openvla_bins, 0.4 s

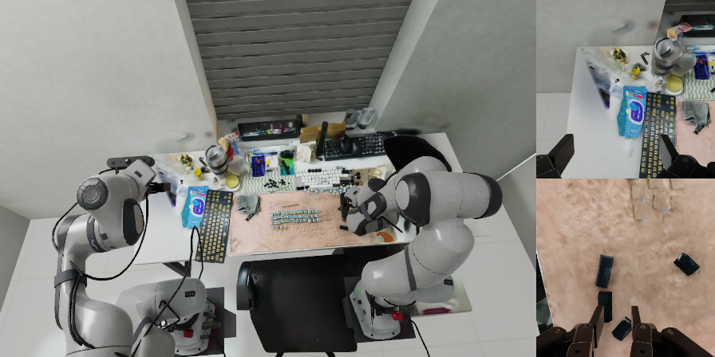R 395 197 1334, 2 49 87, 7 -87 49, 32. L -385 31 971, -2 -1 100, 100 -6 2, 88. Camera 1320, -2 -47 -88

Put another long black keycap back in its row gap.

128 135 136 127 128 128 92 128 128 128 128 128 128 254
